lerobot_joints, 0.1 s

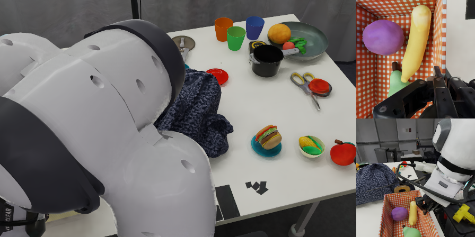R joints -9 2 50 -152 -44 147 -11, 331 235 129, 23 -26 -94, -97 -3 -22, 6. Camera -175 33 965, 64 -17 -75, -25 -97 0
{"j1.pos": -9.3, "j2.pos": 2.4, "j3.pos": 50.4, "j4.pos": -152.3, "j5.pos": -43.6, "j6.pos": 147.0, "j7.pos": -10.7, "grip.pos": 6}

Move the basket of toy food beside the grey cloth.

{"j1.pos": -8.4, "j2.pos": 8.3, "j3.pos": 49.3, "j4.pos": -150.5, "j5.pos": -52.0, "j6.pos": 146.2, "j7.pos": -2.3, "grip.pos": 0}
